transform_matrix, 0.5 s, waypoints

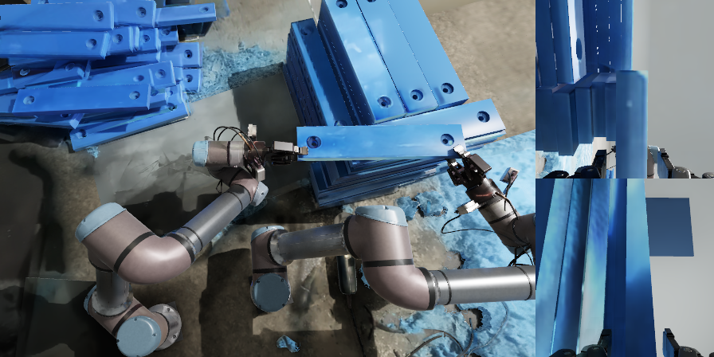R 224 -842 379, 98 19 0, 0 -1 100, 51. L 346 -418 382, -31 -95 0, -1 1 100, 50. Camera 58 -217 1265, 27 -8 -96, -30 -95 0
right matrix: -0.192 0.001 0.981 0.224 0.981 -0.007 0.192 -0.842 0.007 1.000 0.000 0.379; gripper: 0.051
left matrix: 0.950 -0.005 -0.312 0.346 -0.312 0.006 -0.950 -0.418 0.007 1.000 0.004 0.382; gripper: 0.050

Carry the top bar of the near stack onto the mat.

right matrix: -0.190 -0.005 0.982 0.227 0.982 -0.001 0.190 -0.840 0.000 1.000 0.005 0.380; gripper: 0.010
left matrix: 0.953 0.000 -0.304 0.345 -0.304 -0.004 -0.953 -0.422 -0.002 1.000 -0.004 0.382; gripper: 0.010
